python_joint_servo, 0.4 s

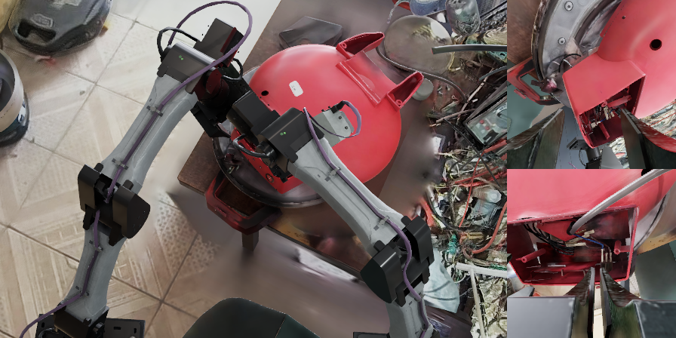R joints 45 115 116 -83 27 101, 326 -50 191, 41 -23 -88, -80 -56 -22, 6. L joints -28 132 140 -82 6 -67, 403 41 181, 19 -22 -96, 59 -76 29, 61. Camera -120 -18 1306, 35 2 -94, 6 -100 0
right.servo_j([0.791, 2.006, 2.025, -1.451, 0.472, 1.757])
right.gripper.move(0.006)
left.servo_j([-0.485, 2.308, 2.446, -1.439, 0.101, -1.165])
left.gripper.move(0.061)

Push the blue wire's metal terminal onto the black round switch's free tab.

right.servo_j([0.796, 1.994, 2.055, -1.471, 0.495, 1.778])
right.gripper.move(0.005)
left.servo_j([-0.472, 2.235, 2.409, -1.484, 0.111, -1.095])
left.gripper.move(0.062)
